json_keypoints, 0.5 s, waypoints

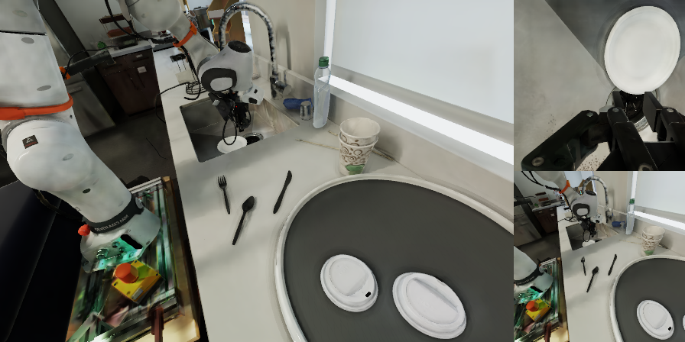R 459 290 -25, -9 33 -94, -6 94 34, 26. Camera 276 -495 435, 20 71 -67, 91 -39 -15
{"arm": {"points": [469.4, 250.1, 87.9, 460.0, 268.8, -32.5, 457.4, 311.6, -17.0]}}

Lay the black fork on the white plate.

{"arm": {"points": [435.3, 145.4, 199.4, 421.3, 135.6, 78.5, 442.5, 175.1, 81.2]}}
